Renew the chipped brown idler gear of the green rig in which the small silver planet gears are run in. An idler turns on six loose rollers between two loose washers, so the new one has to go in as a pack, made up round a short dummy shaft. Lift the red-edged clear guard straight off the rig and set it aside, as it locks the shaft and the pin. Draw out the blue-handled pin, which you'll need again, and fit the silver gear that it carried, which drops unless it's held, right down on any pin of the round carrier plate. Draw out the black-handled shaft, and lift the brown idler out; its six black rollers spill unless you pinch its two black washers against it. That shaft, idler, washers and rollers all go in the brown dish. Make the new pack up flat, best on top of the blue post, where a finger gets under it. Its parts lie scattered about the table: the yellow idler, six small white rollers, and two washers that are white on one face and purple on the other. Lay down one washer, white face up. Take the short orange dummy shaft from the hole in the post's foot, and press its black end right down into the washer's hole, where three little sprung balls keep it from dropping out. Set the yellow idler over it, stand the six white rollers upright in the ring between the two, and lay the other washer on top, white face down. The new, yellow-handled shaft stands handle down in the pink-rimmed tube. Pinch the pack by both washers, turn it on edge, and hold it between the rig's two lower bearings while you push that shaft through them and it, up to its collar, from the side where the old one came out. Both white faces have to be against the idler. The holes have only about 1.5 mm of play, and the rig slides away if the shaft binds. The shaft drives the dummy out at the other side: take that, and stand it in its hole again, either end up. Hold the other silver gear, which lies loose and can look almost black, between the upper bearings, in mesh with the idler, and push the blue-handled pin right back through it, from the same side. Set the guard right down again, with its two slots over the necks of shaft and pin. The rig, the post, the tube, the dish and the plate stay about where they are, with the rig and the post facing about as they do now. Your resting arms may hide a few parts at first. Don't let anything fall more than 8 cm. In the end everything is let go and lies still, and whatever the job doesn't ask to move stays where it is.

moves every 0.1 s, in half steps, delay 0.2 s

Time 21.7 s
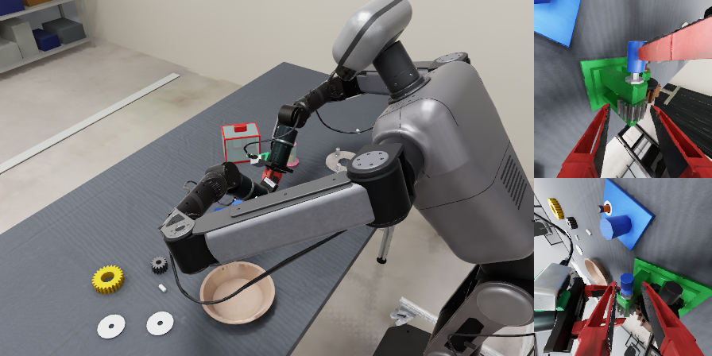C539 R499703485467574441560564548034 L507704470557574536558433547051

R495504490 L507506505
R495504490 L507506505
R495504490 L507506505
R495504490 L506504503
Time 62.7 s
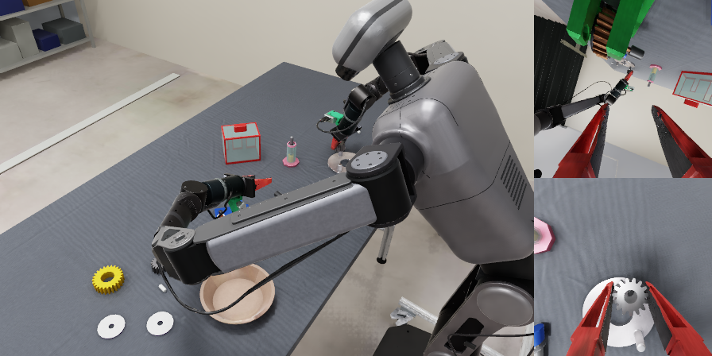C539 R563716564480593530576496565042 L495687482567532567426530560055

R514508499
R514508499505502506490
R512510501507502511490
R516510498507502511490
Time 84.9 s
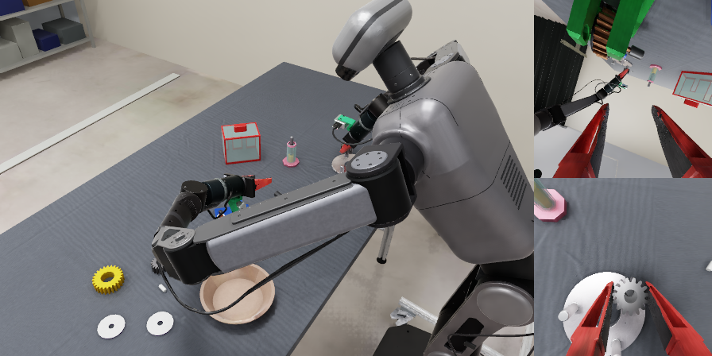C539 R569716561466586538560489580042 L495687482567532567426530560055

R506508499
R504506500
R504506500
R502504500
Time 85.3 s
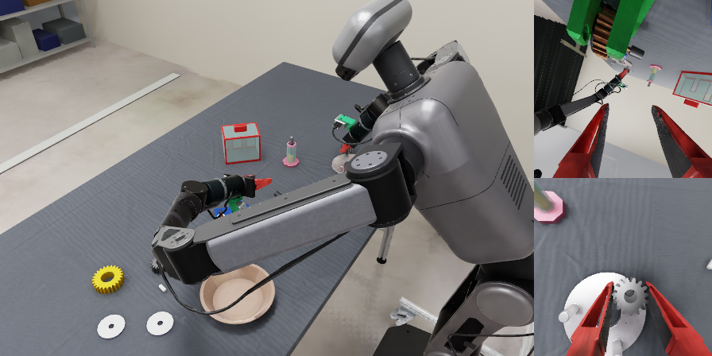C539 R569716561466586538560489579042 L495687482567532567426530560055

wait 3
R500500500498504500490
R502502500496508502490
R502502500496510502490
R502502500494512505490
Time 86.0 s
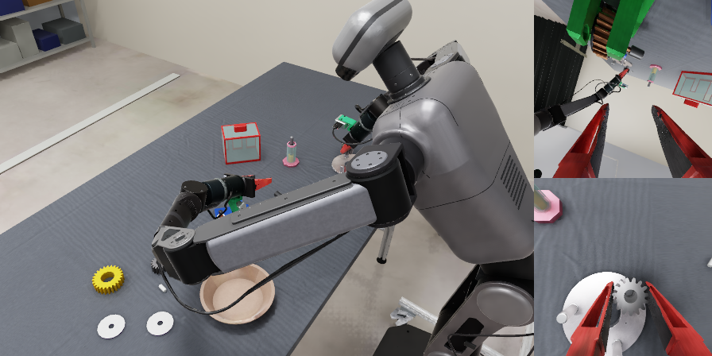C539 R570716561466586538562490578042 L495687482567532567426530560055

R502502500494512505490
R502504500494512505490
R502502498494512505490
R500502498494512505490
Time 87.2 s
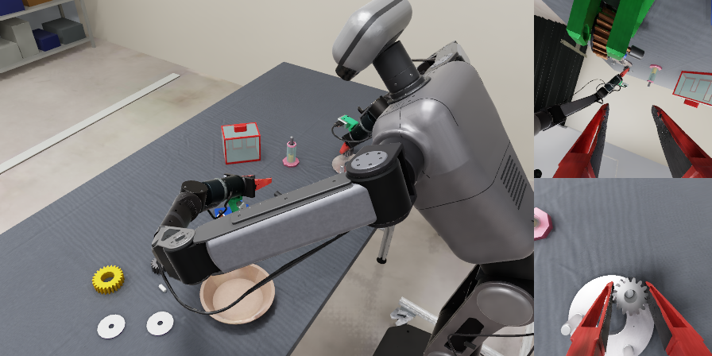C539 R570719562467586538575499567042 L495687482567532567426530560055

R498504498
R498506498
R498506498
R498504498
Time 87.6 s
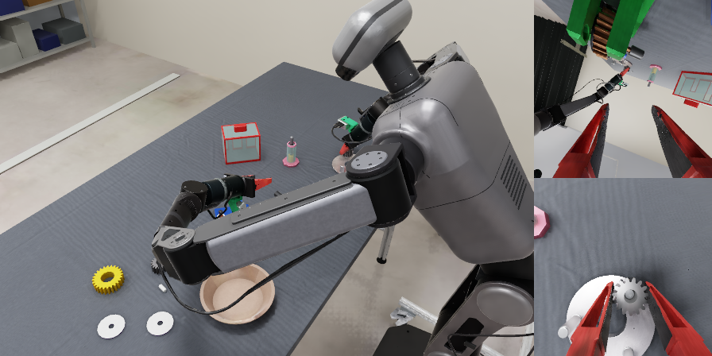C539 R570720562467586538575499566042 L495687482567532567426530560055

R498502498
R498504498
R498502498
R498500498
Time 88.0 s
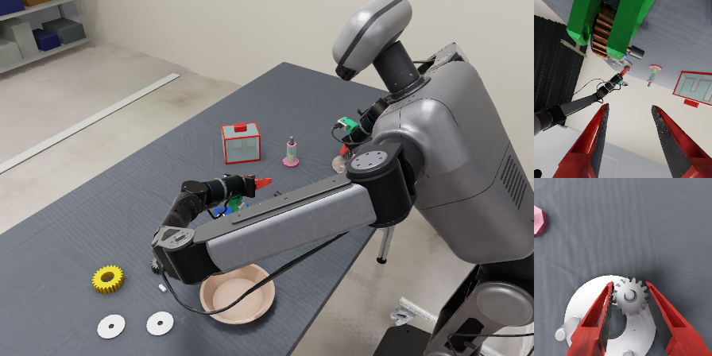C539 R570721562467586538575499566042 L495687482567532567426530560055

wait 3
R496500500
R496498500
R494498501
R492498503
R488498505
R486496505
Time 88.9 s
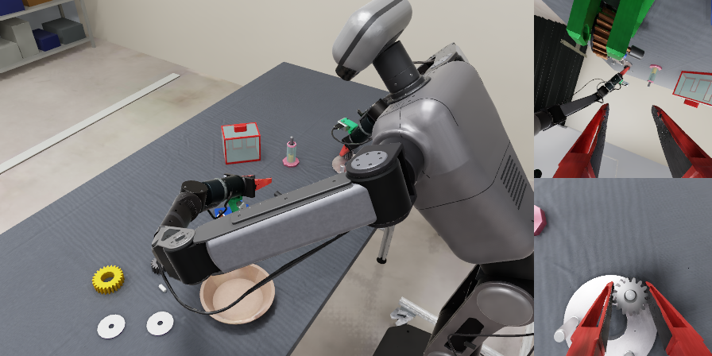C539 R570721562467587538575500566042 L495687482567532567426530560055

R485496506
R483494508
R483496508
R483494508
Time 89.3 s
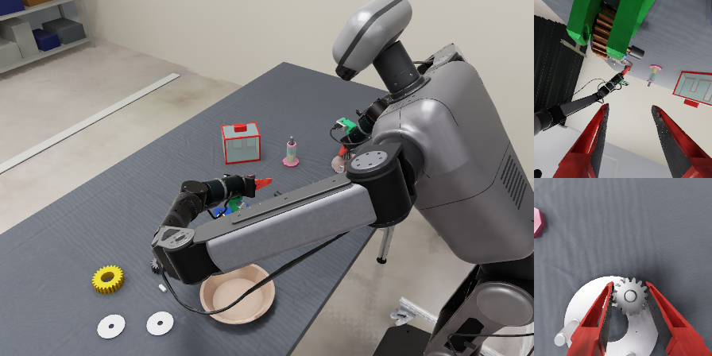C539 R569721562468587537575500566042 L495687482567532567426530560055

R486494505
R486494505
R486496505
R485494506
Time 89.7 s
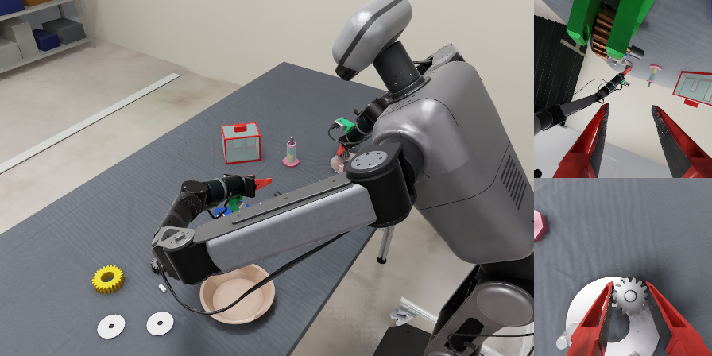C539 R568721563468587537575500566042 L495687482567532567426530560055

R487494507
R487494507
R487494507
R487494507
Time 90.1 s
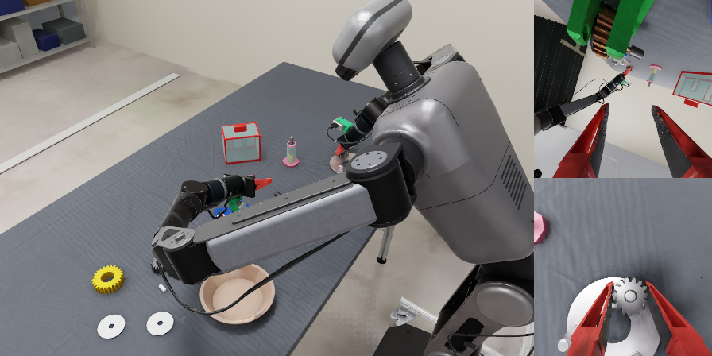C539 R567721563468587537575500566042 L495687482567532567426530560055

R487494507
R487496507
R488494505
R486494505
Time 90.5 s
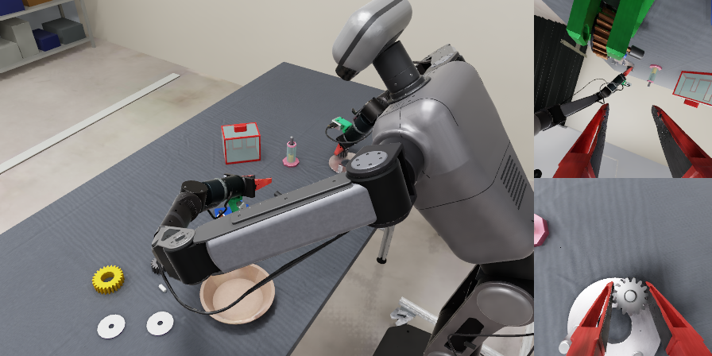C539 R566721564468587537575500566042 L495687482567532567426530560055

R486494505
R486494505
R488494505
R490494505
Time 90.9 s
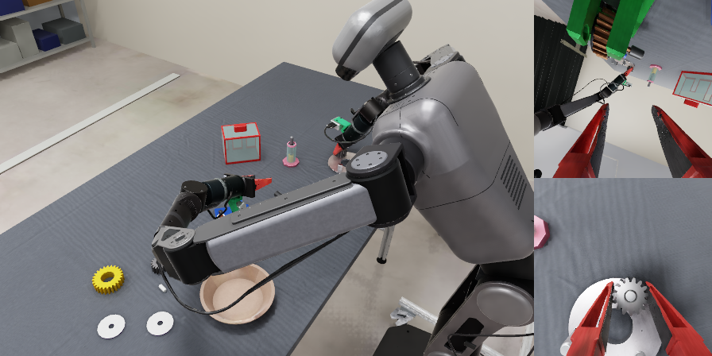C539 R565721564468587537575500566042 L495687482567532567426530560055

R490494505
R492494505
R492494505
R494496505
R496498502
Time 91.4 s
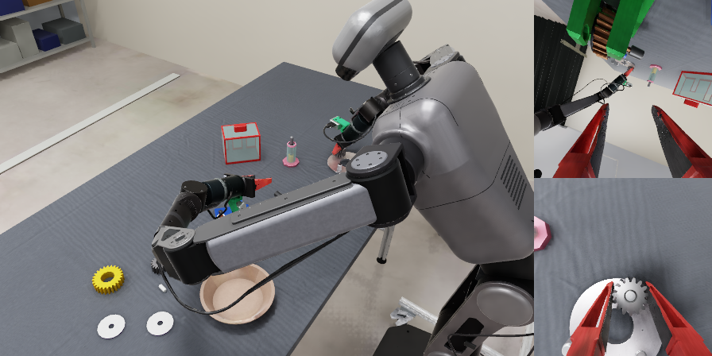C539 R564721565467587537575500566042 L495687482567532567426530560055

hold
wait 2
R500500500500500500514
R500500500500502500514
R500500500500502500512
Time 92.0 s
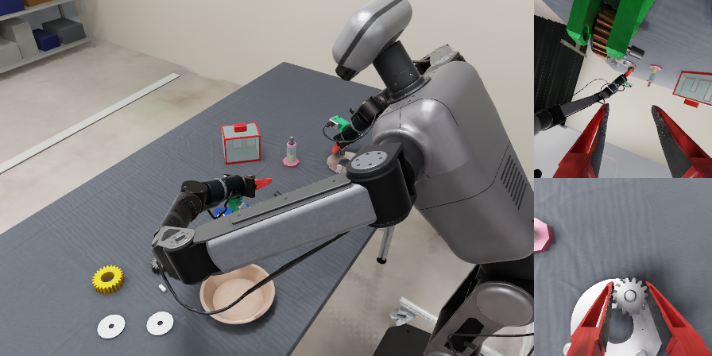C539 R564721565467587537575500566043 L495687482567532567426530560055

R506506495
R506506495
R506504495
R504502498
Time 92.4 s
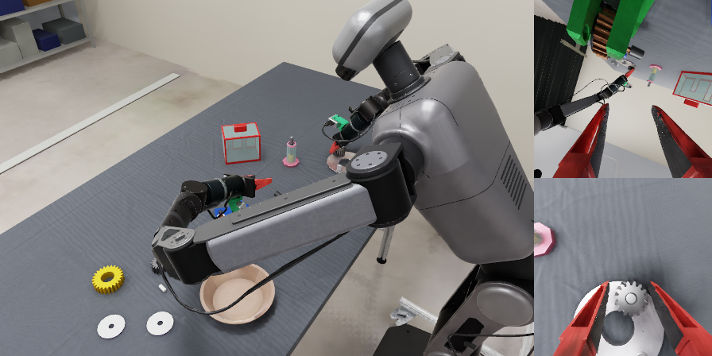C539 R563720566466586538575500566055 L495687482567532567426530560055

R504490498
R506478495
R506470497
R506466501
R508464503
R506466501
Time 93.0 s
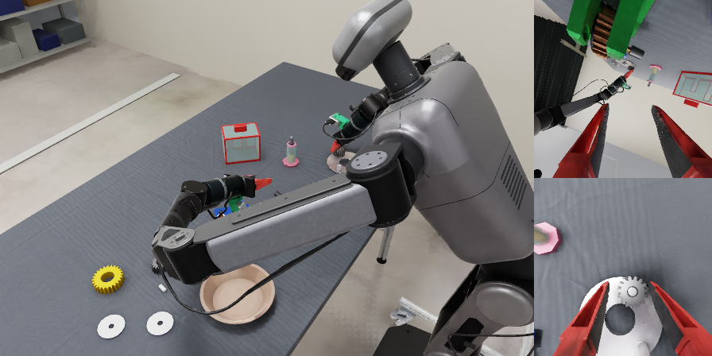C539 R563717564467587537575500566055 L495687482567532567426530560055

R504478504
R504490504
R504496504
R504496504
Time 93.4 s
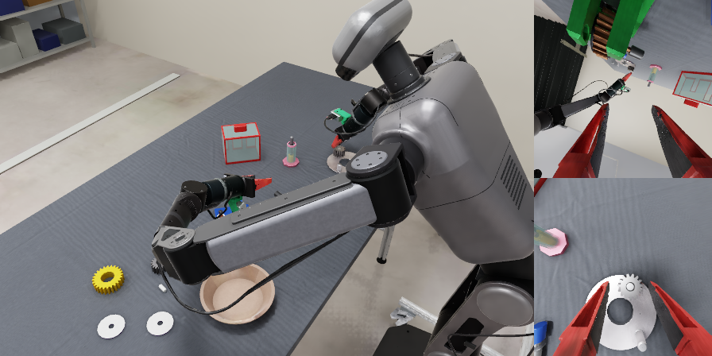C539 R564713564467587538575500566055 L495687482567532567426530560055

R502498504
R502498504
R502498504
hold
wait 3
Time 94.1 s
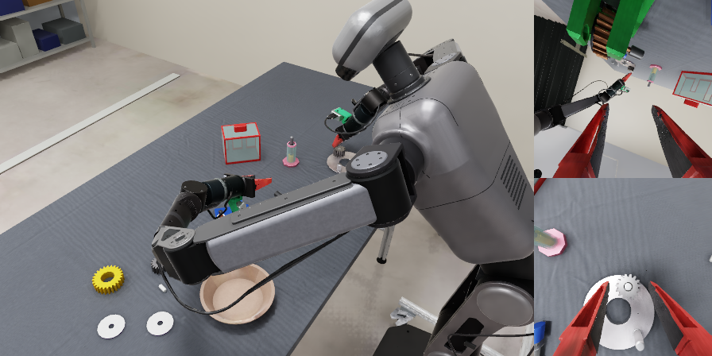C539 R564712564467586538576500566055 L495687482567532567426530560055

R497498494496498500500
R488494485488498499500
R479486474480496498500
R470480467476494499500
R470478467478496500500
R478484478486498501500
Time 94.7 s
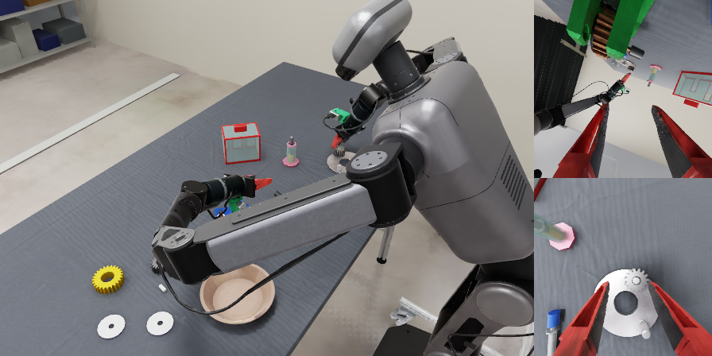C539 R562710559468591525574507567055 L495687482567532567426530560055

R485492490494498503500
R492498497
R496502498
R496502498
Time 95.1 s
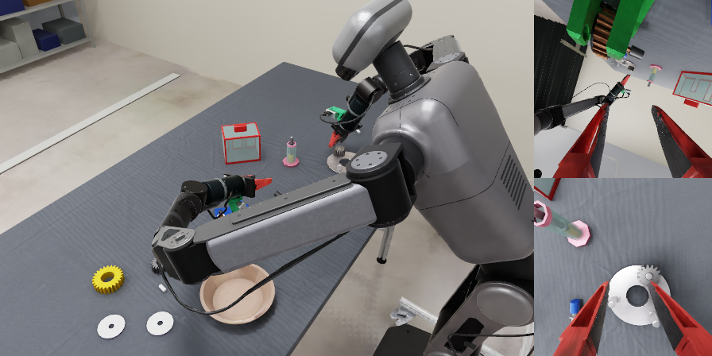C539 R560708556467592519573512567055 L495687482567532567426530560055

R496502498
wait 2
R493504493496498498500
R477514468486492499500
R453524439472486501500
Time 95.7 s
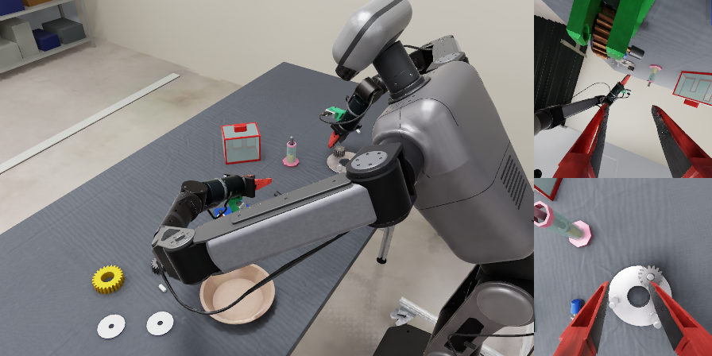C539 R559708556467593519573512568055 L495687482567532567426530560055

R430530407460482502500
R411526383452480503500
R397516364444478506500
R386500355443480510500
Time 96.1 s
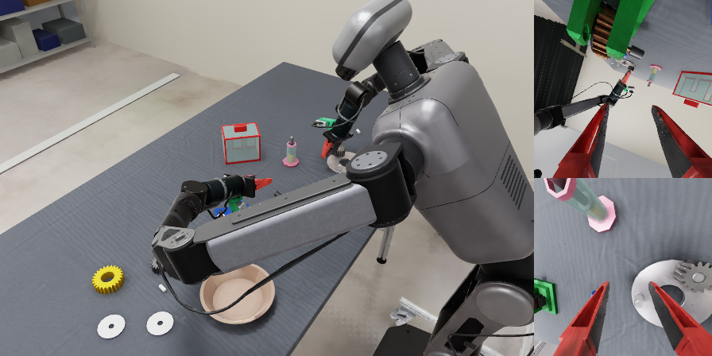C539 R550713542467594495566527570055 L495687482567532567426530560055

R382484358443486512500
R385472361445490514500
R393464379451494513500
R409464397459496510500
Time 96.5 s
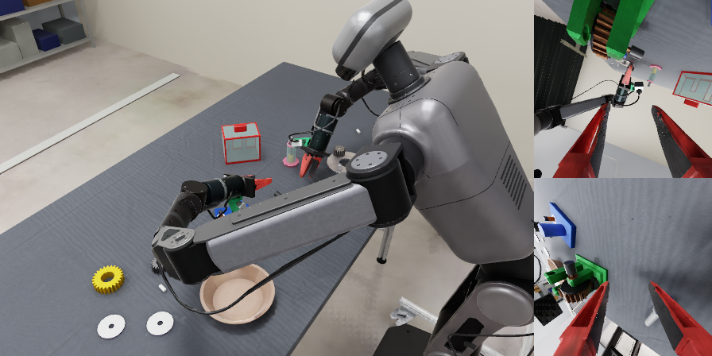C539 R526711512462578450554562556055 L495687482567532567426530560055

R430468423469498507500
R455478452483500506500
R480492482494500503500
R496498496
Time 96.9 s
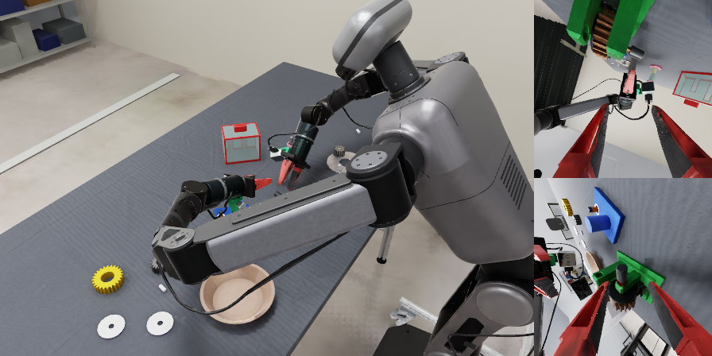C539 R511705496459562434549577541055 L495687482567532567426530560055

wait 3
L500500500500500502500
L504500500505504508500
L510498499512510515500
L516498496516516522500
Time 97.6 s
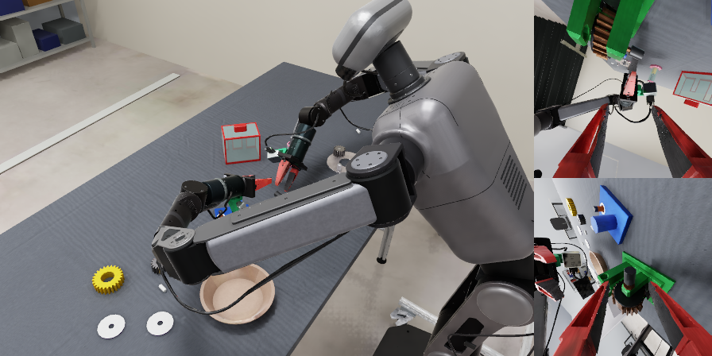C539 R511705495458562433549577541055 L495687482567532566426528561055

L520498496521520528500
L524498495526526533500
L528498497530530537500
L530498499534534541500
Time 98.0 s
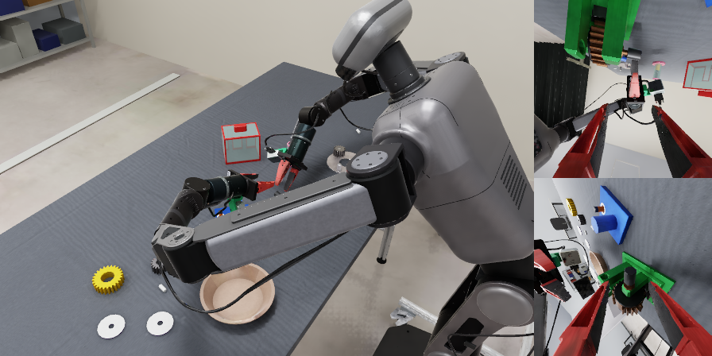C539 R511705495458562433549577541055 L497688481569536563432504573055

L532498497537536544500
L532498497539540548500
L530498495543544550500
L528500497546546551500
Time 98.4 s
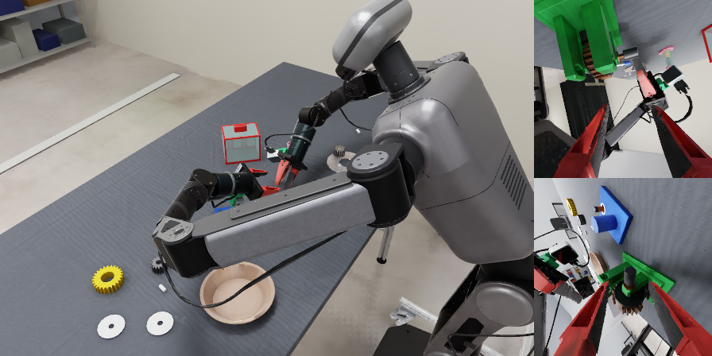C539 R511705495458562433549577541055 L502688480571543556453469583055

L526502497546546551500
L524500497548548551500
L520500498548550551500
L518500498546552551500
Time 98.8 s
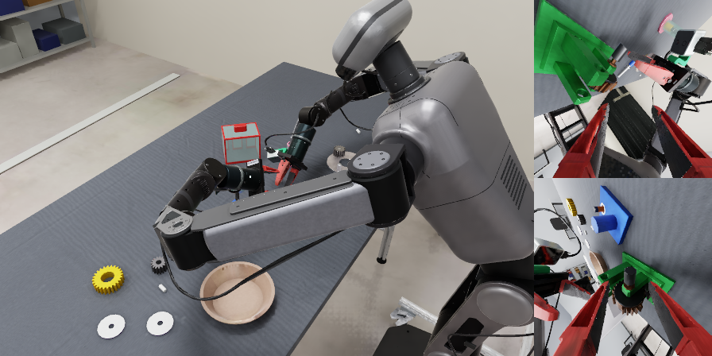C539 R511705495458562434549577541055 L507689479570552549499433574055

L514500501546552551500
L512498503545550549500
L511498505543550546500
L509498505539548542500
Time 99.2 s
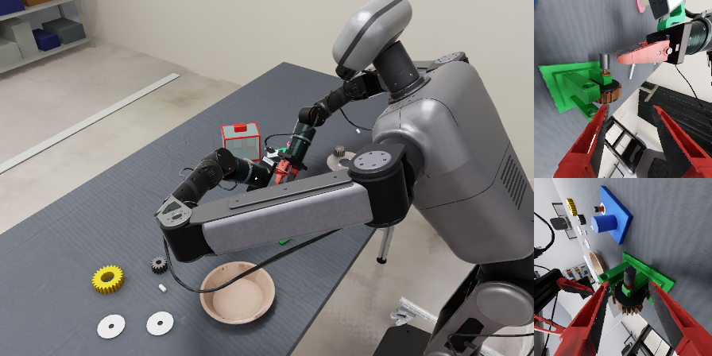C539 R511705495458562433549577541055 L510689478564564543554423534055

L507498507536544540500
L505496508534542539500
L503496506530540535500
L503494506525534530500
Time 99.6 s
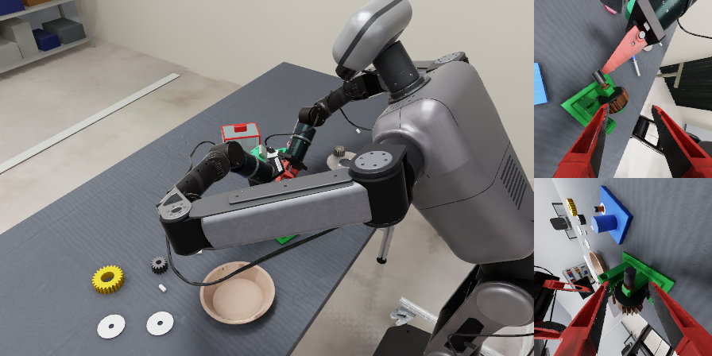C539 R511705495458562433549577541055 L511689479558570541578437497055

L503494508521528526500
L503496506518524520500
L503496506514518515500
L502498504507510509500
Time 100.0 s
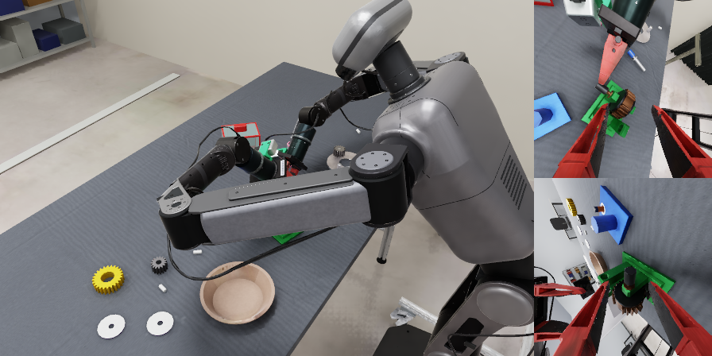C539 R511705495458562433549577541055 L511689480553574541585457469055

L502498502502504504500
hold
hold
hold
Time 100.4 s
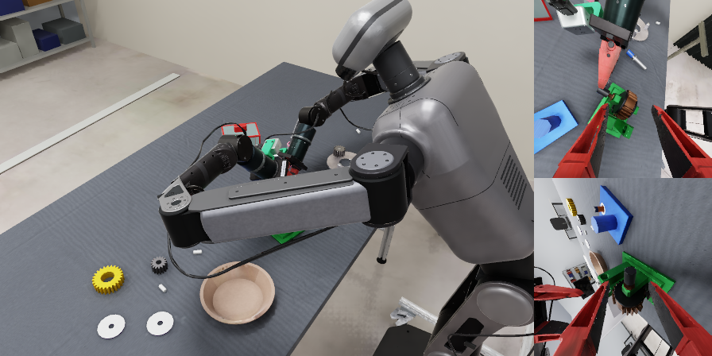C539 R511705495458562433549577541055 L511689480551575541585463462055

hold
L511516491504520516500
L524546475509558549500
L531562471513584569500
L532546483510570553500
L526520495504532522500
L514506501500508504500
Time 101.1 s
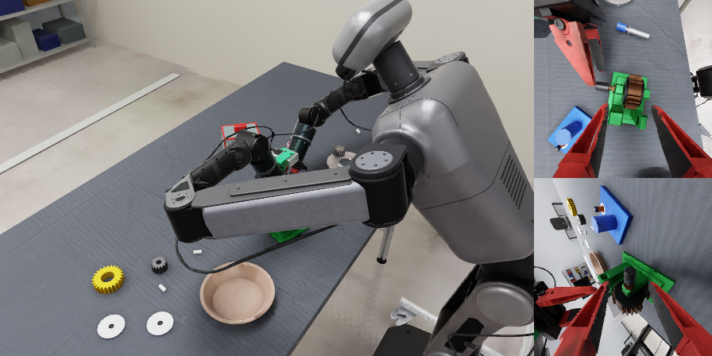C539 R511705495458562433549577541055 L512697476536589529570495429055

L504502500
hold
hold
L498508500
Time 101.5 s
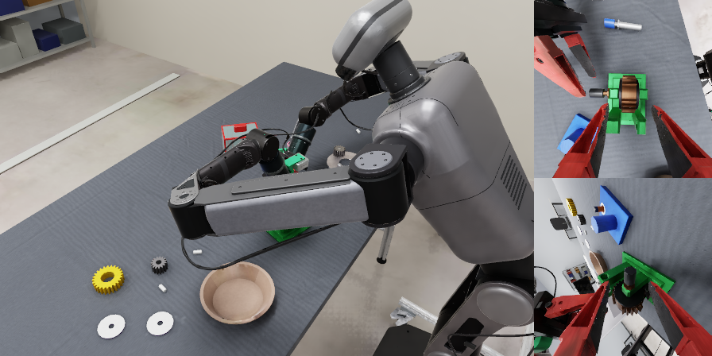C539 R511705495458562433549577541055 L515698476533591527563500422055

L498512500
R498506496500500500479 L498518502
R497510490498500500479 L500520502
R497510488498500498488 L502516502
R497512486 L504514502
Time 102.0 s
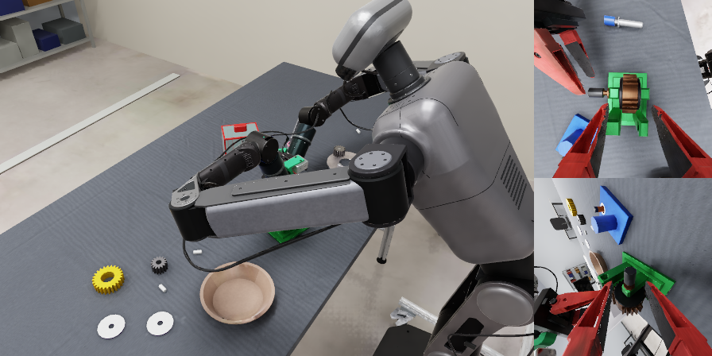C539 R510705495458562434549577541041 L514700476533591527563500423055

R495514486 L504514504
R495514486 L506514503
R495514486 L506512503
R497512486 L504510504
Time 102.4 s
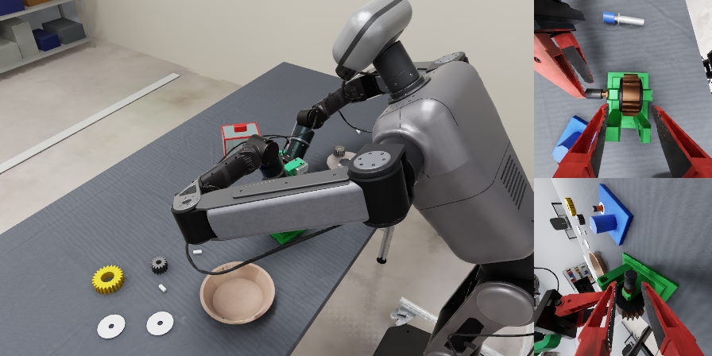C539 R509707494459562433549577541034 L515703476533591527563500423055

R497510488 L504510504
R497510488 L504510504
R495508490 L504508502
R497508490 L504508502
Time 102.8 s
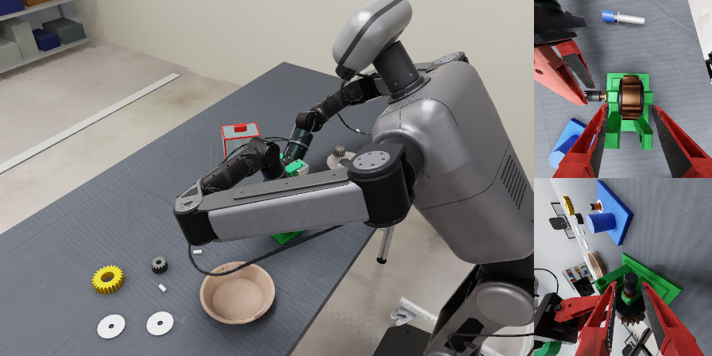C539 R509709492459562433549577541034 L516705477533591527563500423055

R497508490 L502508502
R497508490 L502506502
R497508490 L502506502
R497508492 L502506502
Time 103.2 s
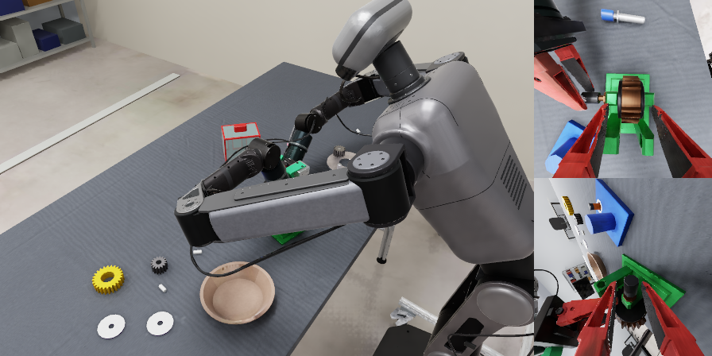C539 R508709491459562433550577541034 L516706477533591527563500423055

R499508492 L502506502
R499506492 L502506502
R497506492 L502506502
R497506492 L502506502
